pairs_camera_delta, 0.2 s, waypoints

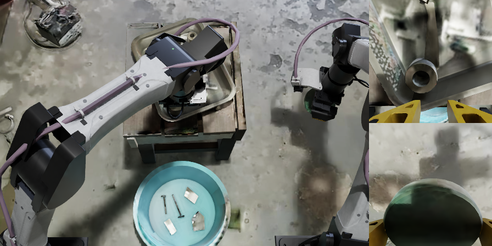R 370 -62 1018, 0 39 92, 30 -88 37, 80. L -7 -59 841, 1 13 99, 100 -5 -1, 22. Camera 1201, 0 -32 -95

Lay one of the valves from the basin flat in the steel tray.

R: position x=-7 y=-28 z=-51 rotation rx=+2.8 ry=-0.1 rz=+0.5 grip=-41 | L: position x=-7 y=+32 z=-23 rotation rx=+0.7 ry=-0.2 rz=-2.5 grip=-5
